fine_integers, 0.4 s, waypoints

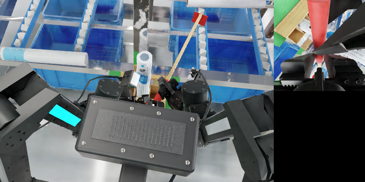R 375 -36 15, 65 50 -57, 21 60 77, 20. L 306 -18 26, 45 -74 -49, 17 61 -77, 43. Camera 6 -24 767, 41 8 -91, 19 -98 0
37474,-3638,1526,6600,22845,10033,2040,30641,-1779,2615,-809,23502,-12003,4347

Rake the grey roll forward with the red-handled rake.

37780,-3608,1900,6574,22526,10091,0,29858,-706,2905,-876,23634,-11970,4446
